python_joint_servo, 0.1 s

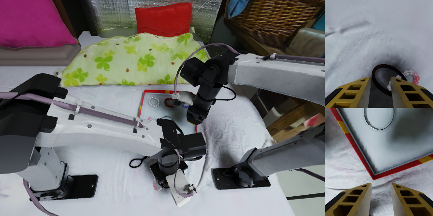R joints 37 83 65 -68 -2 -22, 200 -151 115, 3 7 -100, 86 -50 -1, 26. L joints -83 108 70 -47 15 71, 3 -46 28, -24 -11 -96, -43 90 1, 25. Camera -86 4 542, 62 -6 -78, -6 -100 4
right.servo_j([0.642, 1.453, 1.128, -1.186, -0.033, -0.393])
right.gripper.move(0.026)
left.servo_j([-1.447, 1.893, 1.229, -0.825, 0.266, 1.236])
left.gripper.move(0.025)

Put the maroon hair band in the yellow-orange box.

left.servo_j([-1.448, 1.924, 1.263, -0.812, 0.266, 1.214])
left.gripper.move(0.026)
